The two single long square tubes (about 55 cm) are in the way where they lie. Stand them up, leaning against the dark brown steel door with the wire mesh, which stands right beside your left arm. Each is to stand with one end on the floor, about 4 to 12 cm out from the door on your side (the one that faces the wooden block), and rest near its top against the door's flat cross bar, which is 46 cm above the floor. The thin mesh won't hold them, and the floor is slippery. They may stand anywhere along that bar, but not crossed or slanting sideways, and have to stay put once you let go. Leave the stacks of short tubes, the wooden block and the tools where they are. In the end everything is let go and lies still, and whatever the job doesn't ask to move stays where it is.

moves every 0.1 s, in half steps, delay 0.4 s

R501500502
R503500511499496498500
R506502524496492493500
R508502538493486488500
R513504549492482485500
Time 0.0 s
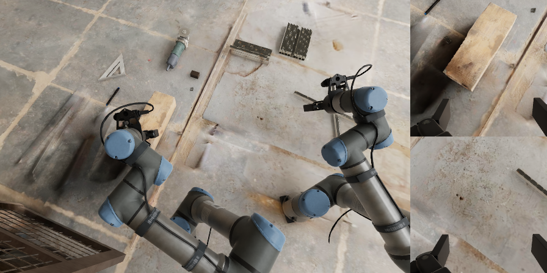C569 R615717369492590544597498523088 L437714333490589546598500520088

R520508562490478485500
R527514574488476484500
R535522584485474486500
R543530591485470486500
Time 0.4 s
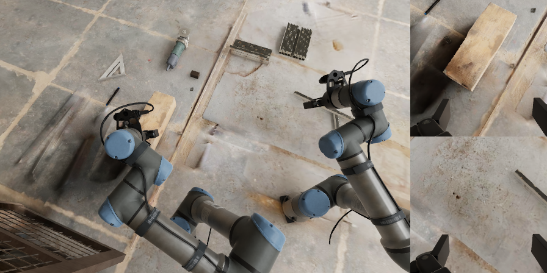C569 R616717374494591541596494528088 L437714333490589546598500520088

R554540596483468487500
R564548599483466487500
R574556599482468491500
R584566596483468493500
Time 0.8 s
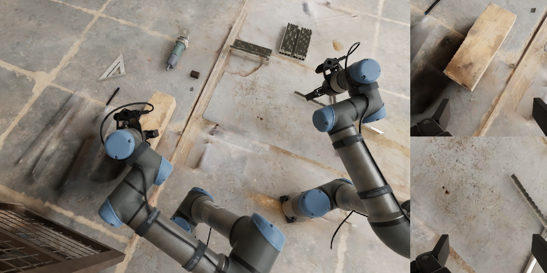C569 R622721388497595532589488544088 L437714333490589546598500520088

R591572592485468496500
R595578584484468498500
R595578576485470500500
R595580563487472503500
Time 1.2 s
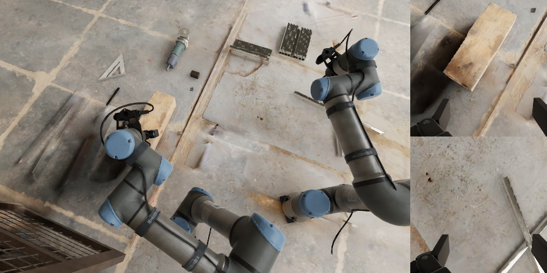C569 R634730405499598521577488563088 L437714333490589546598500520088

R588576551491474504500
R579570543493478504500
R566558533495482505500
R552544523495488503500
